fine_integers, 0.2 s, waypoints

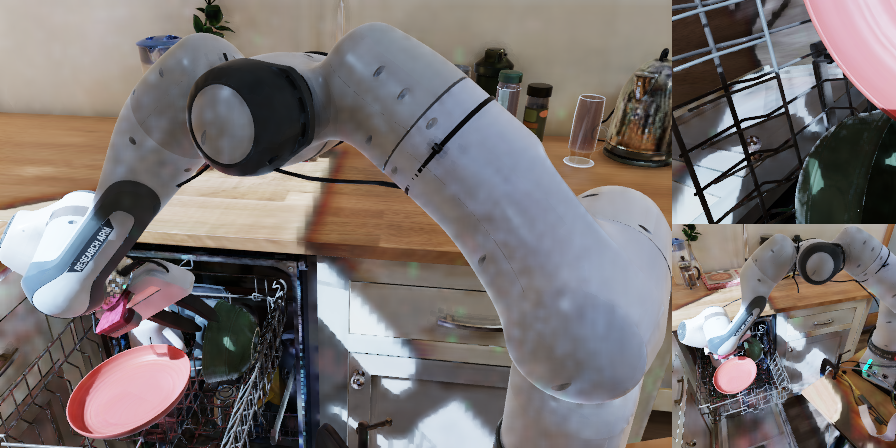R 463 366 -132, 13 -74 -66, 47 63 -62, 56. Camera -340 290 459, 87 -17 -46, -19 -98 0
46325,36577,-13234,5647,25448,-10952,5556

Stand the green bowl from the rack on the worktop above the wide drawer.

46774,33239,-14282,7207,24854,-13170,2969
